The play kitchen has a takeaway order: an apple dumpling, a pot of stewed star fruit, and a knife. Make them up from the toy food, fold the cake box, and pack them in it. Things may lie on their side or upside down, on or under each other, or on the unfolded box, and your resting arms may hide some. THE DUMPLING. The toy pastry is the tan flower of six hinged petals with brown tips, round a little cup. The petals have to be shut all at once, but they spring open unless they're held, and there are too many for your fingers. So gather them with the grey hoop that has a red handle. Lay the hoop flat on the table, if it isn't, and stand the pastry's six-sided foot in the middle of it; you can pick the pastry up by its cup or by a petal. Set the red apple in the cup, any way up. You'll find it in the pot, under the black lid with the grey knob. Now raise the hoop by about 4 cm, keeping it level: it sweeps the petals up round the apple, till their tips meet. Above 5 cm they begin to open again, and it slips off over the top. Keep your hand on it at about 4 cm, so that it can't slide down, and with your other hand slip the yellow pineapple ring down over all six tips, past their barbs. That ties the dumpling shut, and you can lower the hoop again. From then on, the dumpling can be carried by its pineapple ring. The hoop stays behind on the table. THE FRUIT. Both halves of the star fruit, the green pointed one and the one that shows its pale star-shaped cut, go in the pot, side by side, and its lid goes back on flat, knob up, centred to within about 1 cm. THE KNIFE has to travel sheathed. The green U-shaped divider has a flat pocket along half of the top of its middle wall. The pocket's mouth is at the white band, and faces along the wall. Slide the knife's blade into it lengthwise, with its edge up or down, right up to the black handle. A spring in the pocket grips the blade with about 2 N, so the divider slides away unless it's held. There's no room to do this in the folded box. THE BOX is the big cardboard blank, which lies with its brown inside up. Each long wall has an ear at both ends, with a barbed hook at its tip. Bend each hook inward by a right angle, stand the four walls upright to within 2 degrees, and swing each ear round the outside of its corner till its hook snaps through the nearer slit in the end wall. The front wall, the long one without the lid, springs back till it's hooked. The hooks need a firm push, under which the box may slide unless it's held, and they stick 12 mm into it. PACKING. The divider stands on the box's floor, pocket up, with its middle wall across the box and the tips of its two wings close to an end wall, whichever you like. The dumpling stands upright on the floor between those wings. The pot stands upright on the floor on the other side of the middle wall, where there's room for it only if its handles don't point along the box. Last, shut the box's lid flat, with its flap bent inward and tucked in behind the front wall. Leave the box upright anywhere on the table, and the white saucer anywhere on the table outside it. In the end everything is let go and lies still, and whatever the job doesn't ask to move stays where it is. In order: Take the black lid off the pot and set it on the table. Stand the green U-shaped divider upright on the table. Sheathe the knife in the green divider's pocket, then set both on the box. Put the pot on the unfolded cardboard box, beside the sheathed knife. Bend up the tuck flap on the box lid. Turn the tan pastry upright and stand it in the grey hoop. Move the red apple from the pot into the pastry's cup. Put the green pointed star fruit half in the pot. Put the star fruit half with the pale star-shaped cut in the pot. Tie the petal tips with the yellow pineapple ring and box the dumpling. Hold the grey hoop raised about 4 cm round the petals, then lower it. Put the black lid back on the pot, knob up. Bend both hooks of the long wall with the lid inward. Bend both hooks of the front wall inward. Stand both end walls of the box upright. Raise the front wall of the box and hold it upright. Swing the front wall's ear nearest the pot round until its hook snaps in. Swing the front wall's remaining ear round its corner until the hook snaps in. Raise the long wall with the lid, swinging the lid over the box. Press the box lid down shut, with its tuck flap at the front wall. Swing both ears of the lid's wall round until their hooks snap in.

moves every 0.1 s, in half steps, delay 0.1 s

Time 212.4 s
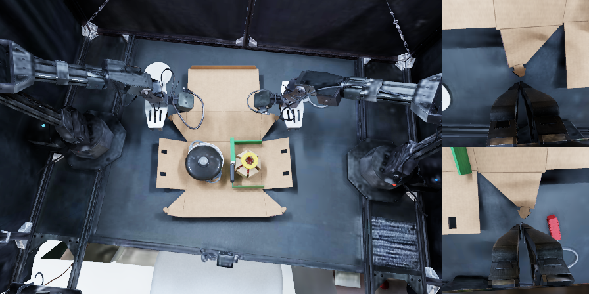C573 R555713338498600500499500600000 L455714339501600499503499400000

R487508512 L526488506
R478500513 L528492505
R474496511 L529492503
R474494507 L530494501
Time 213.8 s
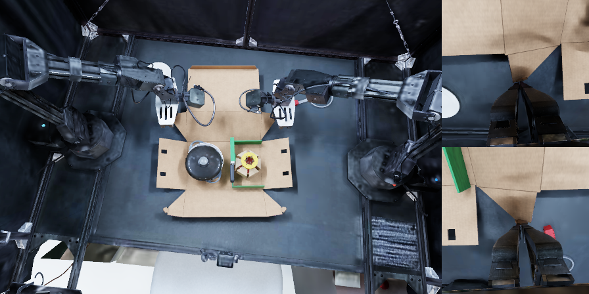C573 R550714339499600499498501600000 L462711340501600499504499400000

R512450502 L489452496
R512428502 L491434496
R507442505 L496450499
R498462510 L503472499
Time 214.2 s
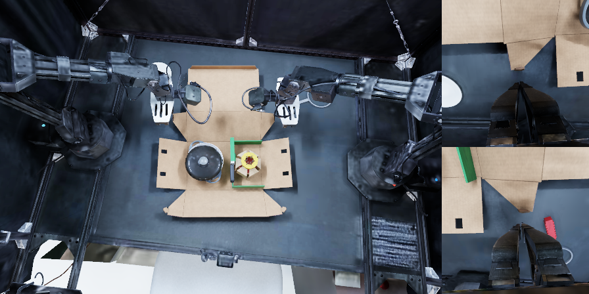C573 R552707338500600499498501600000 L460704340500600499504499400000

R496480509 L504488500
R495484509 L506492500
R495484509 L506492500
R494484510 L506492500
R495484509 L507492498
R495484509 L506494500
R495484509 L506494500
R495484509 L506494500
R495484509 L506494500
R494482510 L506494500
R495484509 L504496500
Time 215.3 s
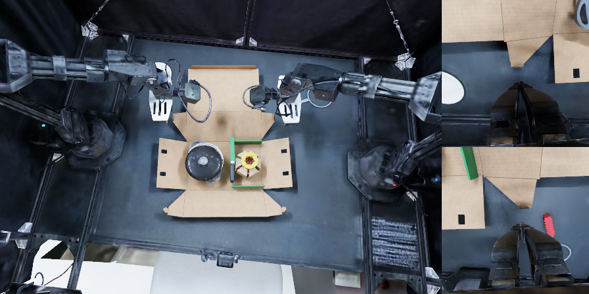C573 R552706338501600498498502600000 L460703340501600499503499400000

R496484509 L504496500
R495484509 L503496499
R494484510
R495484509
R495484509
R495484509
R495488507
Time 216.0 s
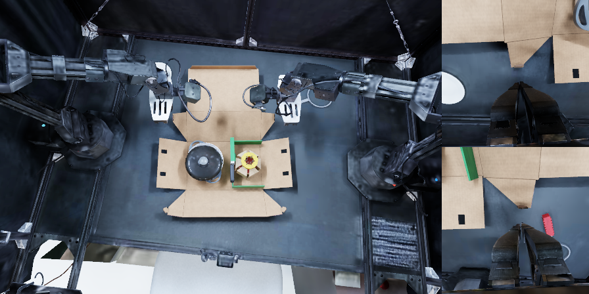C573 R552706338500600499498501600000 L460702340501600499503499400000

R498492506
R497494501
R499494504
R499494504
R499494504
R500496472 L498500471
R503494443 L497502441
R507498417 L495504419
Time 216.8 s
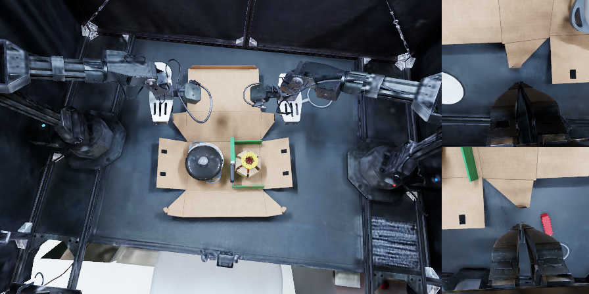C573 R552704337499600500499500600000 L461701337502600499504499400000

R507502432 L489508440
R508504435 L486508443
R510506429 L484510436
R511506416 L484510419
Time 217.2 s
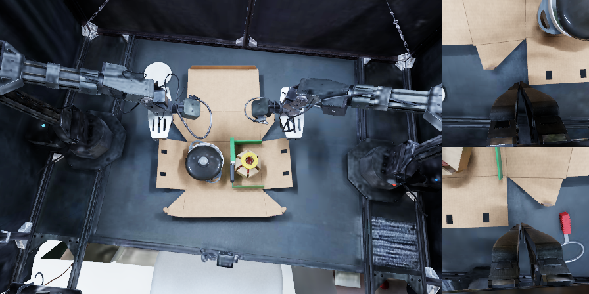C573 R552704325498600500499500600000 L461701325503600499504499400000

R507506436 L486508441
R509504439 L486508443
R512506432 L485510439
R511506416 L485508423
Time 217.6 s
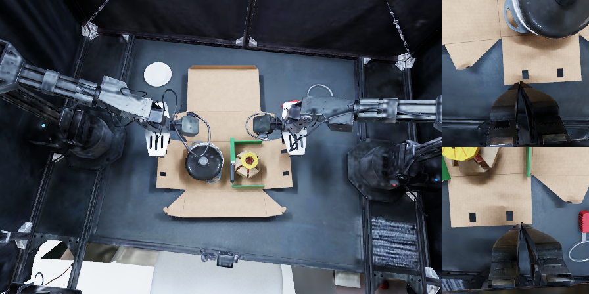C573 R553704312498600500499500600000 L460701311503600498504498400000

R510506435 L488510444
R509506437 L492510443
R512506432 L497506437
R511506416 L494506421
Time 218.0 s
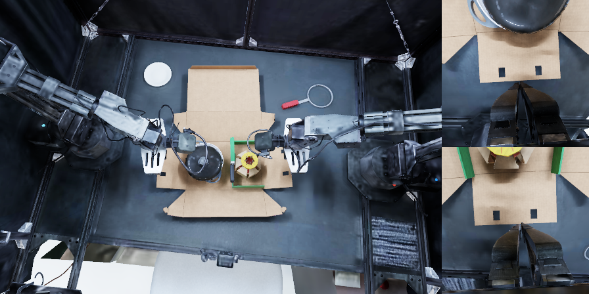C573 R554704302498600500499500600000 L458702301502600498504498400000

R511506438 L495506442
R512506440 L496506443
R511506433 L499506437
R513506417 L496506421
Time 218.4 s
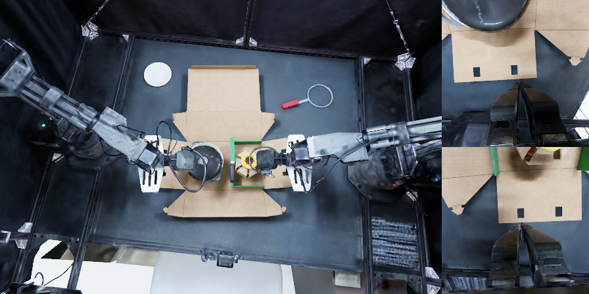C573 R554704290498600500499500600000 L458701289502600498503498400000

R512506436 L495508442
R511506440 L496506443
R507506436 L496506438
R505506427 L497504430
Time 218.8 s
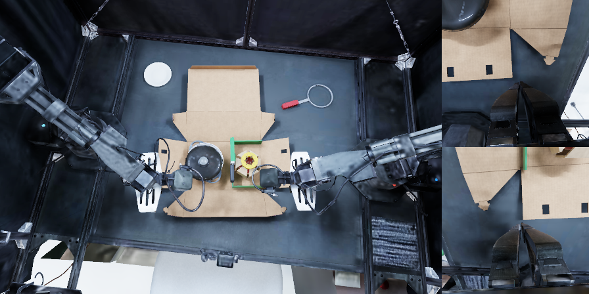C573 R556703278498600500499500600000 L457701277501600497503497400000

R505508438 L496506443
R503522458 L499520463
R502532473 L500532478
R502538479 L499534485
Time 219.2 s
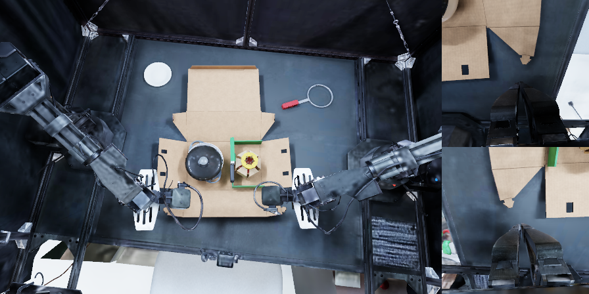C573 R557704269498600500499500600000 L456703267501600497502497400000

R504536484 L500530489
R507534488 L498526493
R509532493 L497526497
R509532493 L496524499
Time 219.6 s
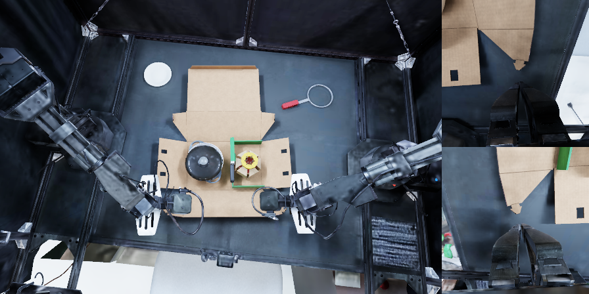C573 R556708266497600499499501600000 L457706265501600497503497400000

R509530493 L494524498
R509530493 L494526498
R511526494 L495522502
R510522497 L496516505
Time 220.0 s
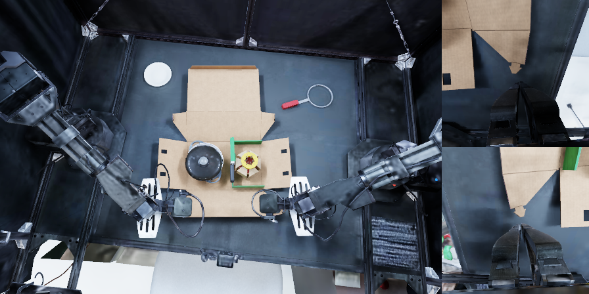C573 R556710264497600499499501600000 L457709263501600497503497400000

R510518502 L495512507
R508516501 L495512509
R510516502 L495510509
R510516502 L495510509
R508514501 L495510509
R510516502 L495512509
R508514501 L495512509
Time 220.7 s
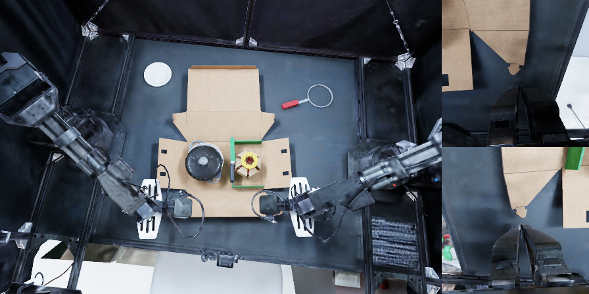C573 R556711264497600500499500600000 L457709263501600497503497400000

R506510500 L495510509
R506508502 L495510509
R504504501 L495510509
L496510509
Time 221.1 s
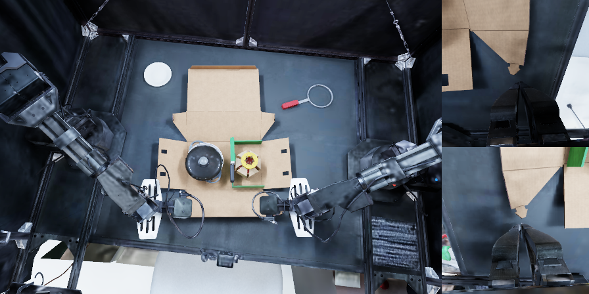C573 R557713264499600501499499600000 L457710263501600497503497400000

L495510509
L495510509
L495512509
L495510509
L495510509
L495510509
L495510509
L495510509
L495510509
L497510507
L495510507
L495508509
L495508507
L496508509
R490500498 L504512512
R480498496 L510518519
R472496495 L514516518
R467490496 L521512517
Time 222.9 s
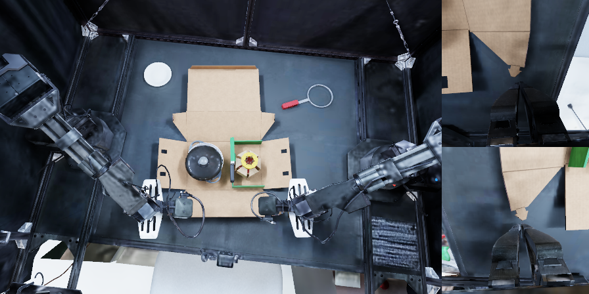C573 R556714264500600501499499600000 L458711263501600497503497400000

R467490498 L525506514
R466488500 L529500507
R470490501 L529498507
R476490501 L529498507
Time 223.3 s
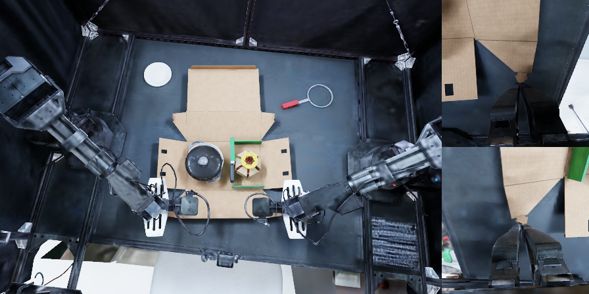C573 R552713263500600501499499600000 L461712264500600498503498400000

R483490500 L523498507
R487490501 L515500506
R489490502 L509500505
R489492500 L506502507
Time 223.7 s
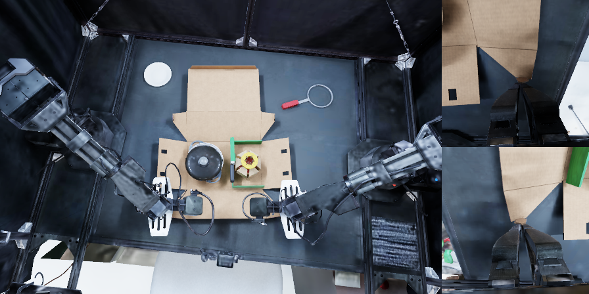C573 R551713263500600501499499600000 L463711264500600498503498400000

R491490501 L507500505
R493488502 L507500505
R502478501 L498490506
R508466501 L487482506
R506444500 L488456504
R506430502 L488434504
R499442497 L495448502
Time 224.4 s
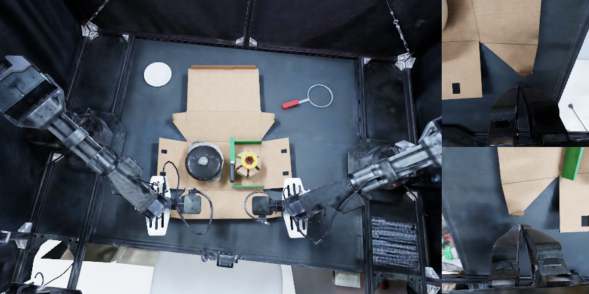C573 R553709264501600502499498600000 L462708265500600498503498400000

R493462495 L500470500
R493476495 L503486499
R491480495 L505490498
R493482495 L503490497
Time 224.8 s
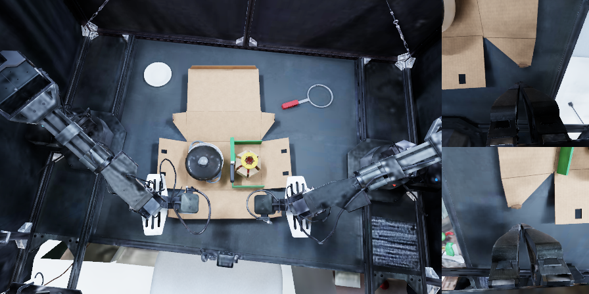C573 R554705264501600502499498600000 L461703266499600499503499400000

R493480495 L503490499
R491480496 L503490499
R491480495498500506500 L503492499
R491482495 L503492499
R491482496 L505490498
R491482495496500505500 L503490497
R491482495 L503492499
R491482496 L503492499
R491482496 L503494499
R491482496498498506500 L504492500
R491482496498498506500 L503492499
R491482496498500506500 L503492499
R491482496 L503492499
R491482495 L503492499
R491482496498498506500 L503492499
R491482496 L504492500
R491482496498498506500 L503492499
R491482495 L503492499
R491482495 L503492499
R491482495 L502494501
R501482524497498514500 L490492526498500489500
R512482552498498523500 L478494551499500480500
R520486570498500527500 L470496568500500477500
R521488579498502527500 L465500574501500475500
R525492580498500527500 L463504578501500475500
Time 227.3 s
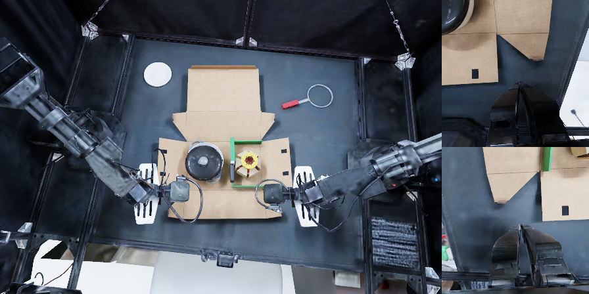C573 R556704272490600501499499600000 L457702273510599498503498400000

R525494578499500525500 L465504574500502477500
R523496580499500525500 L466508577502502477500
R525498580499500525500 L464510581504500478500
R523500578500502523500 L466512577504500478500
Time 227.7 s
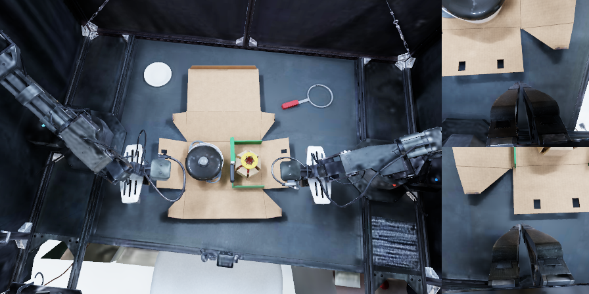C573 R561703286476597500498500600000 L452702286525597498503497400000

R511518565500502517500 L477528564504502484500
R501530548499502513500 L490540548504502491500
R498532533499502508500 L497546540
R496524522 L499534530
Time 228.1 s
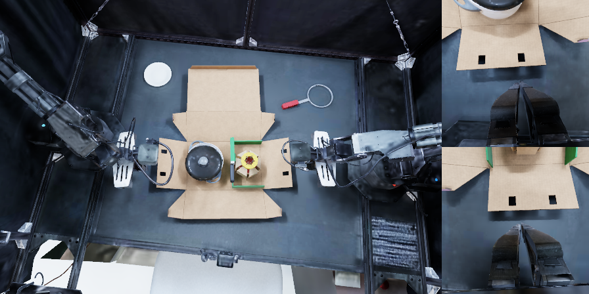C573 R563706296465594500498499600000 L448705295535594497502497400000

R494522515 L500532523
R494524510 L501530520
R493524512 L501532520
R496522511 L499530519
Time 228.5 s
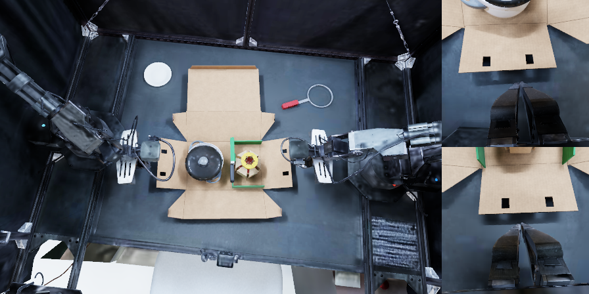C573 R562710298464593500499500600000 L449708297536593497502496400000

R496520511 L500528517
R496518509 L498528516
R496518509 L497528518
R496516509 L498526516
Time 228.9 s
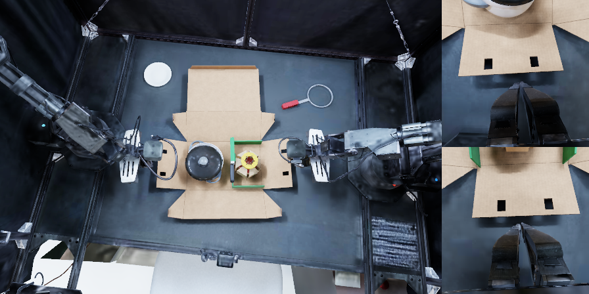C573 R562713300464593500499500600000 L450711299536593497502496400000

R497512507 L497518514
R500506504 L495516513
R501504503 L494512510
R501504503 L494512510
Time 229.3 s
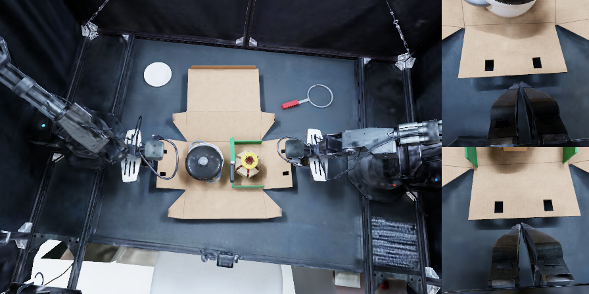C573 R561714300464593500499500600000 L451713299536593498502496400000

R501504503 L494512510
R499502504 L494512510
R501502503 L494512510
R501504503 L494512510
R501504503 L494512510
R501504503 L494512510
R501502503 L494512510
R501502503 L494512510
L495510509
R499502504 L496506505
R500502504 L497504503
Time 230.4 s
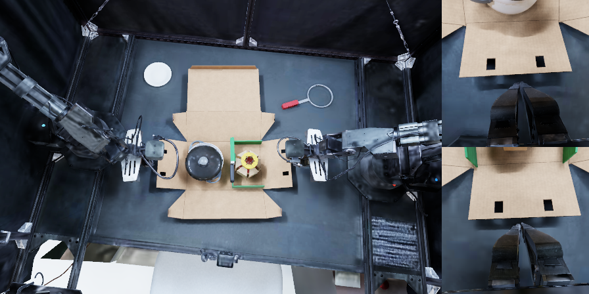C573 R561714300464593500499500600000 L450714300535594499503498400000

L499504504
L499504504
L499504504
L497504503
L499504502
L497504503
hold
L497502503
hold
R486492503 L517490507
R472484506 L536478512
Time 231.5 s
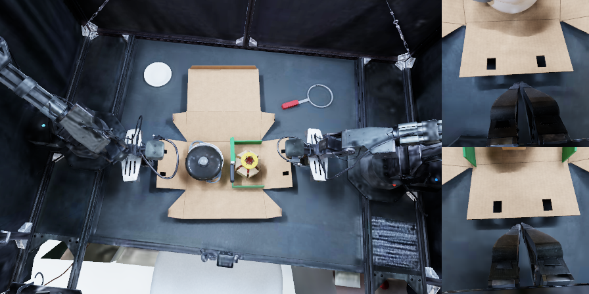C573 R561715301465594500499500600000 L450714301535594499502498400000

R459466506 L548462508
R452454503 L551454502
R444452502 L553454497
R435448501 L561452498498498495500
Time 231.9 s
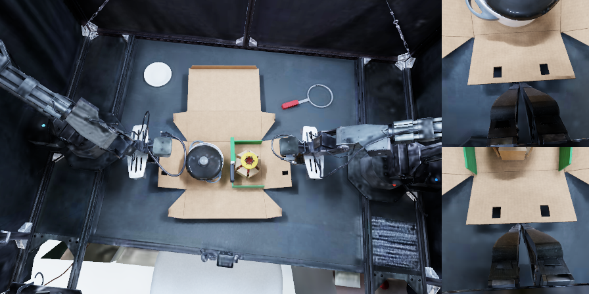C573 R557711302467595499498500600000 L456709302533594500501500400000

R432452499500500506500 L563456497498498495500
R429458496 L565462497498498495500
R431466495 L565470499498496495500
R436472494 L563474499498496495500
